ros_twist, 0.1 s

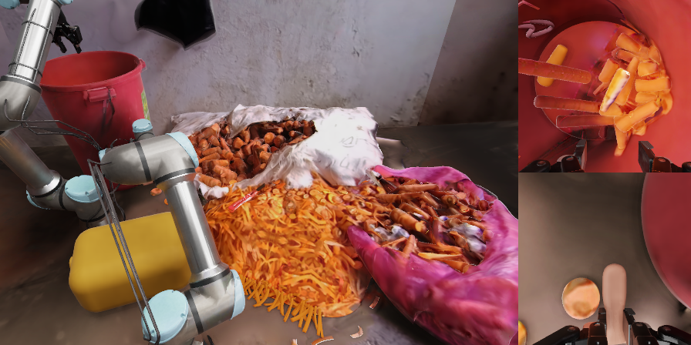R 294 423 54, 3 13 -99, 24 96 14, 20. L 180 666 614, 20 20 -96, -71 71 0, 56. Camera -88 -784 982, 52 61 -61, 76 -65 0

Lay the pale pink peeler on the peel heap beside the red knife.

right_twist: {linear: {x: -0.002, y: -0.001, z: 0.006}, angular: {x: 0.00, y: 0.00, z: 0.00}}
right_gripper: {position: 0.000}
left_twist: {linear: {x: 0.000, y: 0.000, z: 0.000}, angular: {x: 0.00, y: 0.00, z: 0.00}}
left_gripper: {position: 0.056}
